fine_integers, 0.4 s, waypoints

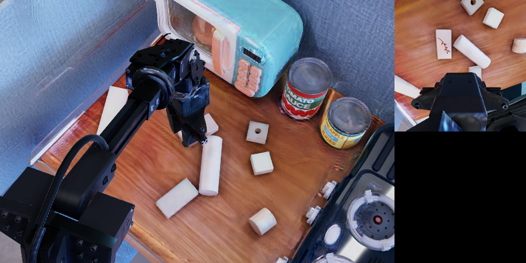R 335 92 92, -12 -15 -98, -29 -94 18, 18. Camera 101 -113 778, 32 25 -91, 62 -79 0
33540,9233,9165,29369,-4495,-1365,1827

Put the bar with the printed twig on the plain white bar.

36897,11112,6565,27649,-4364,-1199,1845
